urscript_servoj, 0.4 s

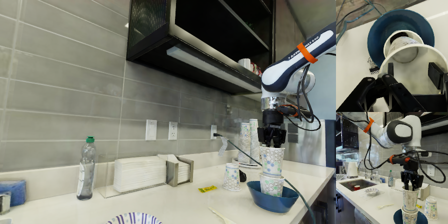R joints 2 -7 -28 -123 -3 118 -4, 464 -231 212, 1 1 -100, 33 94 1, 51. Camera 235 532 289, 76 -65 8, -65 -75 7
servoj([0.0410, -0.1204, -0.4926, -2.1543, -0.0555, 2.0614, -0.0718])
rq_move(101)

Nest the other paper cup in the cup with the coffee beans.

servoj([0.0375, -0.0547, -0.5026, -2.2651, -0.0187, 2.2465, -0.1023])
rq_move(99)
